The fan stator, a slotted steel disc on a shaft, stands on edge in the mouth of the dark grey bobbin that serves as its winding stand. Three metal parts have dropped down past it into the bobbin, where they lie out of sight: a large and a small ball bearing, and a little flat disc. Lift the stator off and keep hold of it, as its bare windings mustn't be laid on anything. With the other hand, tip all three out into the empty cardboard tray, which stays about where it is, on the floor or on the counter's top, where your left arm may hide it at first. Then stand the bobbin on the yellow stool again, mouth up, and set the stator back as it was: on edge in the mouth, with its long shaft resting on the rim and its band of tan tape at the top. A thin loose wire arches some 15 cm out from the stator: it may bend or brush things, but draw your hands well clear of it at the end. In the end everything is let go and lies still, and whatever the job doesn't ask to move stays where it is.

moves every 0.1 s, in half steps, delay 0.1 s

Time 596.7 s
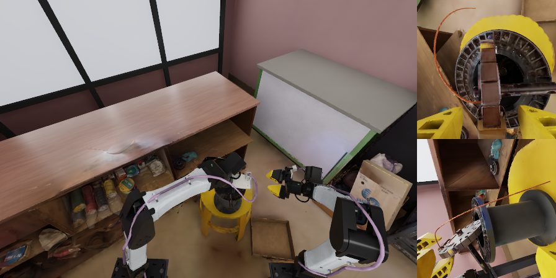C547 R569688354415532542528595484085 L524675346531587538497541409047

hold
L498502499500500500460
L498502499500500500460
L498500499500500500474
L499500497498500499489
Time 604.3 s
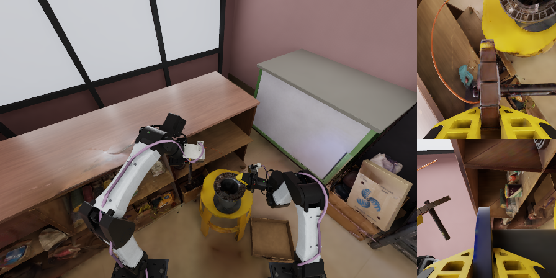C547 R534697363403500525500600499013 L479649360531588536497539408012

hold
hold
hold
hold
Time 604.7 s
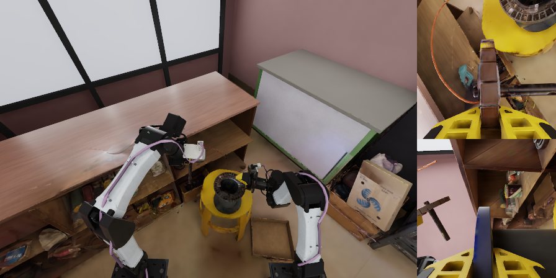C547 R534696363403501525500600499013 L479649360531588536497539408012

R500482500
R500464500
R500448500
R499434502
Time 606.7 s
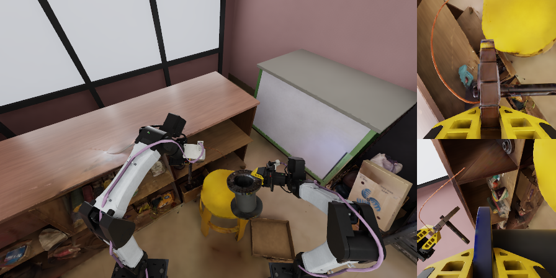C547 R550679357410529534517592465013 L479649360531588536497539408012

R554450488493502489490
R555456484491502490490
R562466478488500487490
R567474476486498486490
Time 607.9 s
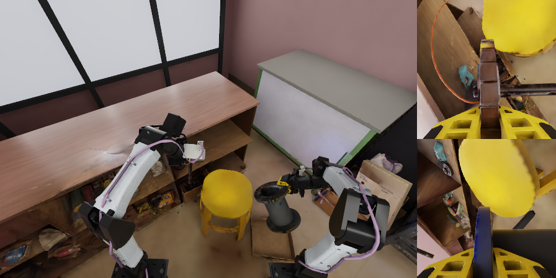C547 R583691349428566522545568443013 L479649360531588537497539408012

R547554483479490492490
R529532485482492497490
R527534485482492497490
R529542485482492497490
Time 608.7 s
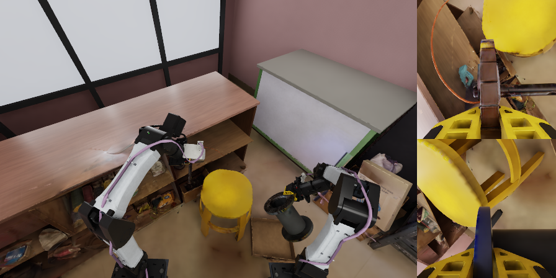C547 R595710346435576506559555442013 L479649360531588537497539408012

R536564490483490494490
R530552490484494496490
R528554487485492494490
R526556486483492494490
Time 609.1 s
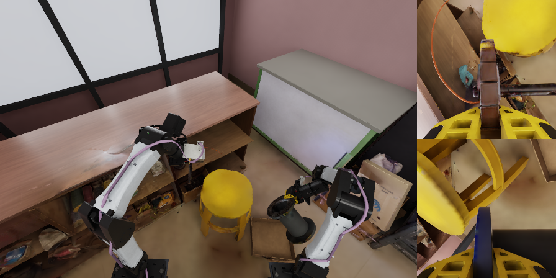C547 R599721346439579500565551444013 L479649360531588537497539408012

R531570486481490493490
R525556484482494496490
R526558482483492494490
R526558482483492494490
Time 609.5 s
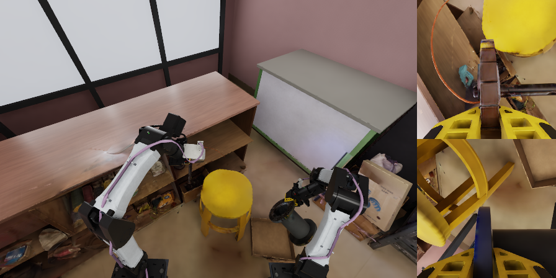C547 R603731346443582495571546446013 L479649360531588537497539408012

R529574481481490493490
R522558481482494496490
R522560476481494493490
R524562477481492493490
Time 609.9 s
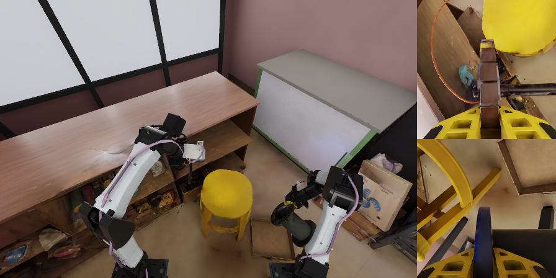C547 R606742346447585491575541449013 L479649360531588537497539408012

R527576478480490490490
R522562476481492493490
R521562472481492493490
R521564472479494492490
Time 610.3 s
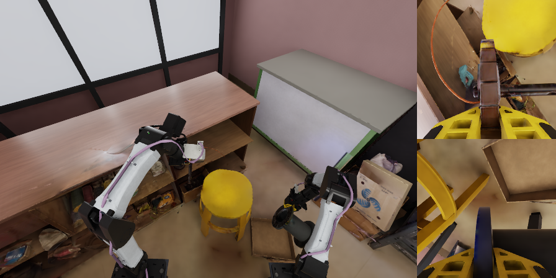C547 R609753347452587487579537452013 L479649360531588537497539408012

R525578473480492490490
R519562471481494493490
R518564468481494493490
R519566467479494492490
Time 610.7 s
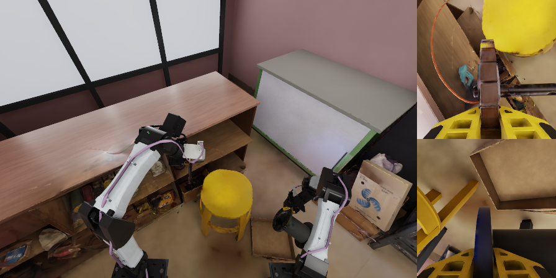C547 R612764347456588485582533454013 L479649360531588537497539408012

R522576470480494490490
R519564467479494492490
R516554463479496492490
R513542464479498494490
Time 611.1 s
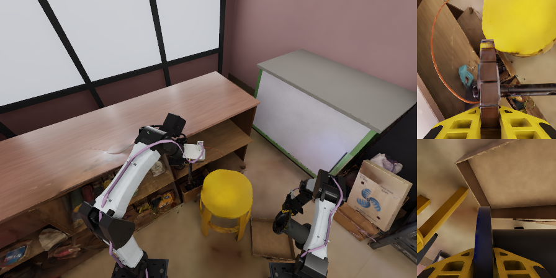C547 R614775347459590483584530456013 L479649360531588537497539408012

R513540464479498492490
R513538464481498495490
R510532461479498494490
R509526460478498496490
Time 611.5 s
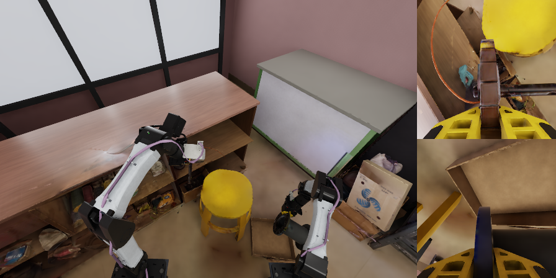C547 R615780348462591483586528456013 L479649360531588537497539408012

R509522460478498496490
R509520460480498497490
R507520460480498497490
R507522460480498497490
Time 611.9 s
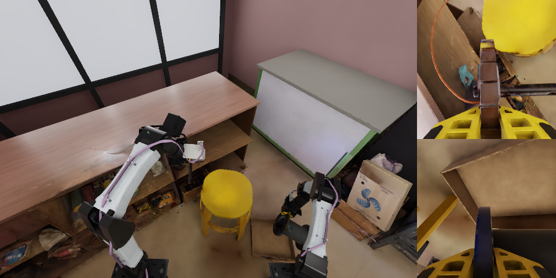C547 R616783348463591482586526457013 L479649360531588537497539408012

R505518459480500497490
R505512459480500497490
R505506459479500499490
R505504459479500499490
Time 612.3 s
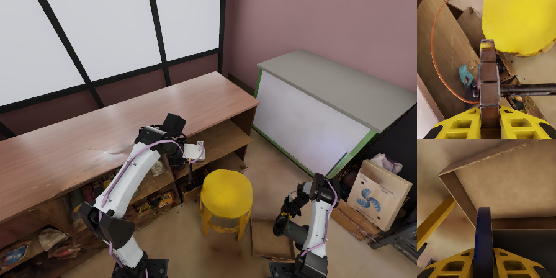C547 R616785348464592482586526457013 L479649360531588537497539408012

R503504458479500499490
R504502456477500498490
R501502458479500499490
R497498463480500501490
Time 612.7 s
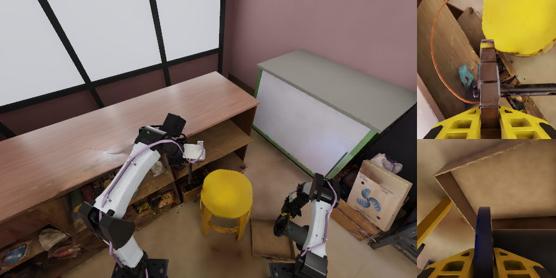C547 R617786347465592481587524457013 L479649360531588537497539408012

R494494470484500503490
R493492480489502502490
R493492489493502502490
R495494496
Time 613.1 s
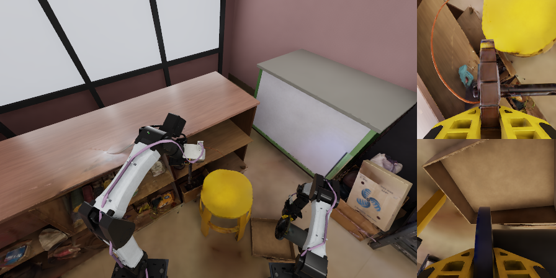C547 R617786343465590475587521455013 L479649360531588537497539408012

R496496499
hold
hold
hold
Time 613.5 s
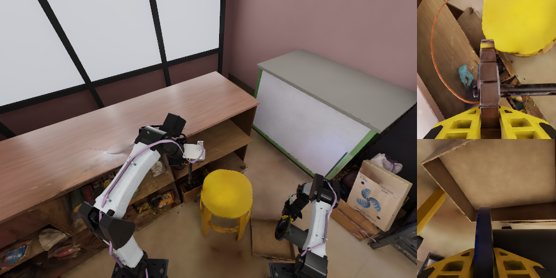C547 R617786343465590474587520454013 L479649360531588537497539408012

R504526491499500491490
R510554480499500480490
R514576473497500473490
R516598468498500465490
R517604472497498456490
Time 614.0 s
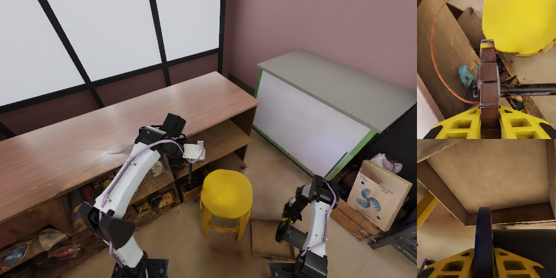C547 R618793338472592471587512452013 L479649360531588537497539408012

R518586486500498460490
R522578500502496454490
R525574507503496448490
R525556512504496455490
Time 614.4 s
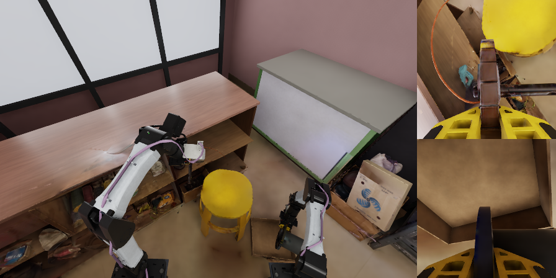C547 R618805334488594467588495453013 L479649360531588537497539408012

R523552513503494452490
R524546511501494447490
R526536510502494454490
R521534508499492451490
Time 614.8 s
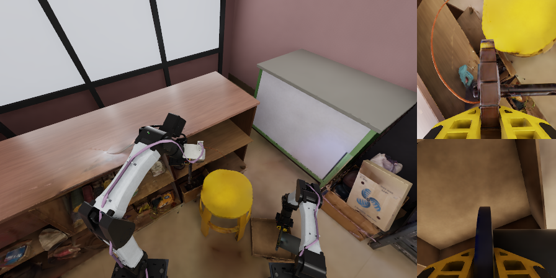C547 R618811335503594466587480454013 L479649360531588537497539408012

R519530505498492448490
R524524505498492454490
R516518502497488452490
R519512501496488454490
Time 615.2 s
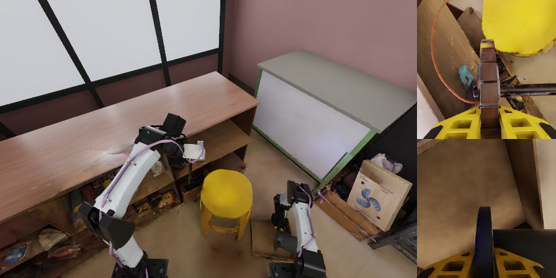C547 R617815336520592465583466456013 L479649360531588537497539408012

R519512501494488453490
R513510500494486455490
R510506495491486456490
R510502491489486455490
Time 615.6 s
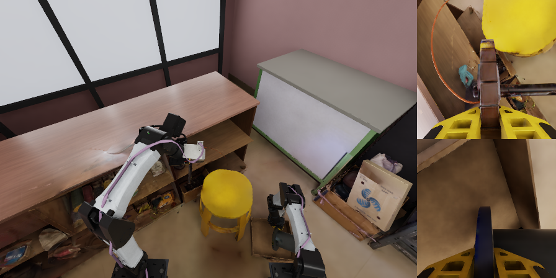C547 R616818338538586465575450458013 L479649360531588537497539408012

R512500490488486463490
R514502490493488474490
R515502489496490483490
R516504491498492489490
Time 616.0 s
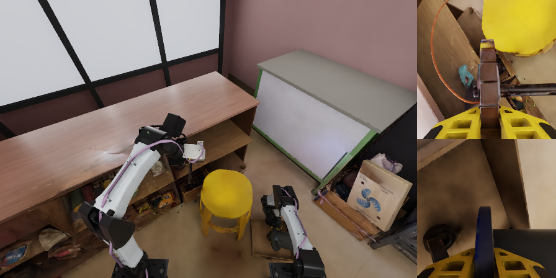C547 R616817337549579463569439461013 L479649360531588537497539408012

R513506494499490491490
R512508496498490493490
R510508497498492495490
R504508500499492497490
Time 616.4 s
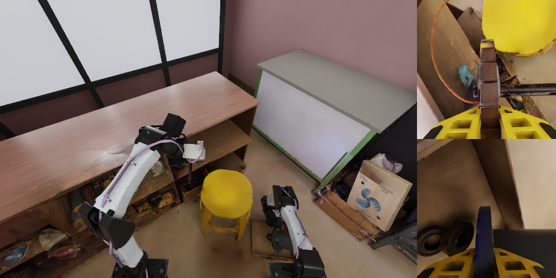C547 R617817335552576462567436463013 L479649360531588537497539408012

R502506507
R501502515
R501500515
R500500513
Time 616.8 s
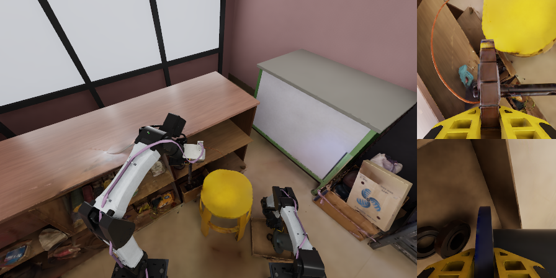C547 R618818335553576463568435466013 L479649360531588537497539408012

R499500508
R498498506
R499498504
hold
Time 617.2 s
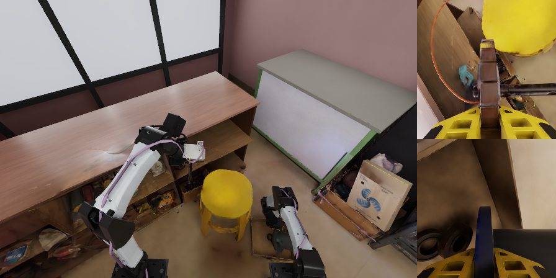C547 R617818336554576464568436465013 L479649360531588537497539408012

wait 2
R499452504501502503490
R496404505500504504490
R494362517502506511490
R489346545508508518490
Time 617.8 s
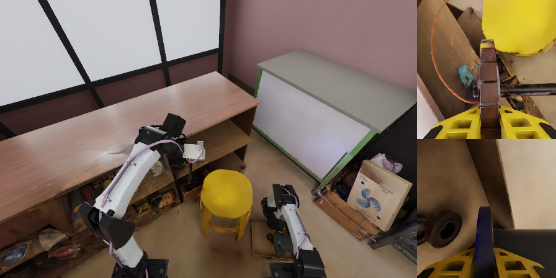C547 R617811331553575461569434469013 L479649360531588537497539408012

R483348566518512526490
R477352555516512532490
R471358532512516537490
R467362513509516540490
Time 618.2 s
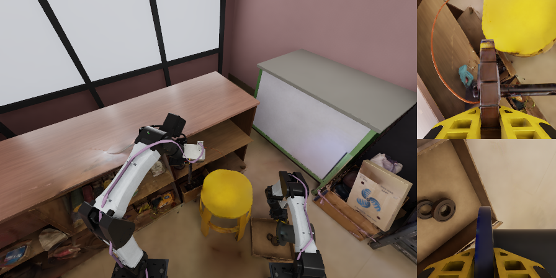C547 R615783341545583466573444461013 L479649360531588537497539408012

R463360503508516541490
R460358504508516541490
R457356507512516543490
R454354508514516542490
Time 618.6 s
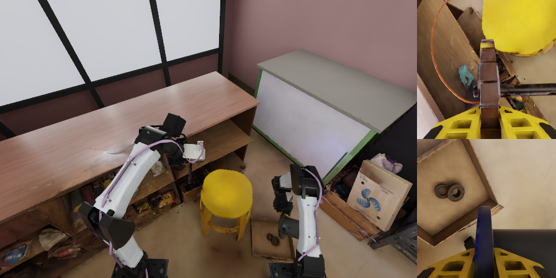C547 R612764343532589468578456455013 L479649360531588537497539408012

R450352502515516544490
R444352500517516545490
R441354499518516548490
R436356499520516548490
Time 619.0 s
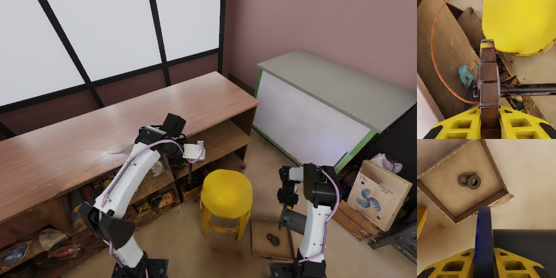C547 R607738346515596478581475447013 L479649360531588537497539408012

R431356502523514552490
R426356502525514552490
R421358504528514556490
R417358509529512558490
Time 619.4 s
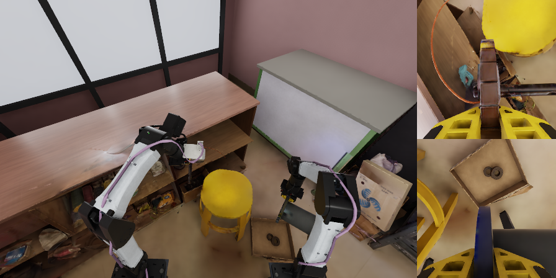C547 R600719346500599488581493442013 L479649360531588537497539408012

R415362517533512560490
R411362526537512561490
R408364534541512562490
R406366539544512564490
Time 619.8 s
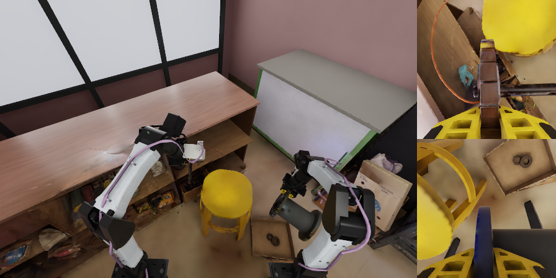C547 R591702346480598500579516440013 L479649360531588537497539408012

R402374544544510566490
R399378547545508566490
R397384551547506569490
R394386554549504570490
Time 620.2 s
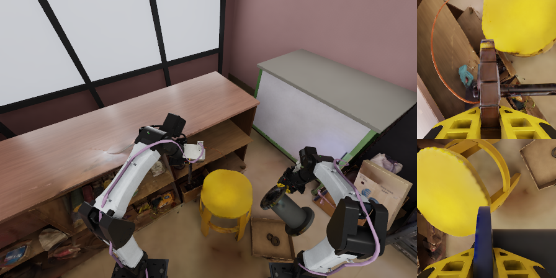C547 R582689348461591514571539441013 L479649360531588537497539408012

R390394555552500573490
R388400554552498573490
R390406553552496573490
R391404557553492574490
